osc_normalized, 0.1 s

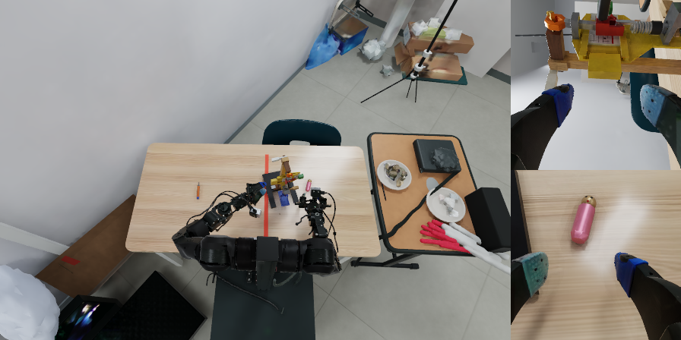R 368 -219 59, 82 -3 -57, -3 -100 0, 55. L 326 9 226, 57 -82 0, -3 -2 -100, 57. Camera -160 24 1328, 46 2 -89, 4 -100 0

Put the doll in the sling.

[0.014, -0.009, -0.012, 0.000, 0.000, 0.000, -0.19, 0.000, 0.000, 0.000, 0.000, 0.000, 0.000, -0.22]
